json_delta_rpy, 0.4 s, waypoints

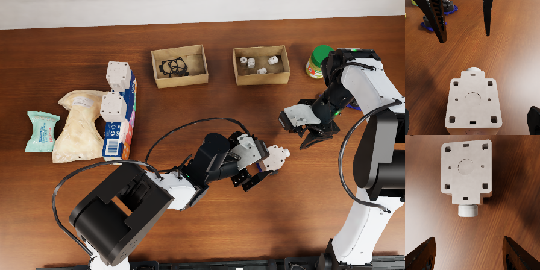R 319 -209 93, -31 38 -87, 93 33 -18, 52. L 275 -109 86, 31 -85 -42, -94 -34 1, 89. Camera 19 37 900, 36 0 -93, -3 -100 -1

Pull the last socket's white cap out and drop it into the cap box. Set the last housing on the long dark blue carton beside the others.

{"right": {"position": {"x": -14.5, "y": 12.5, "z": -37.2}, "rotation": {"roll": 0.0, "pitch": 0.6, "yaw": -0.1}, "grip": 0.53}, "left": {"position": {"x": 5.3, "y": -18.6, "z": -38.3}, "rotation": {"roll": 0.4, "pitch": 0.4, "yaw": 0.0}}}
